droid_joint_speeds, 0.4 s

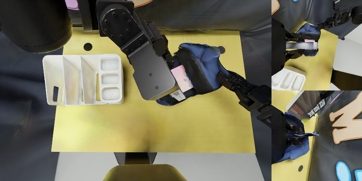R joints 60 -26 -36 -135 -38 20 29, 287 -330 272, 77 41 -49, 39 -91 -15, 10. L joints -96 39 -103 -134 12 20 -48, 278 -70 361, -8 -50 -86, -40 81 -43, 28. Camera 159 19 700, 15 -2 -99, -1 -100 2

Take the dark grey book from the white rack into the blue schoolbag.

[0.00, 0.00, 0.00, 0.00, 0.00, 0.00, 0.00, 0.96, -0.07, -0.59, -0.18, -0.11, 0.09, 0.85, 0.39, 0.80]
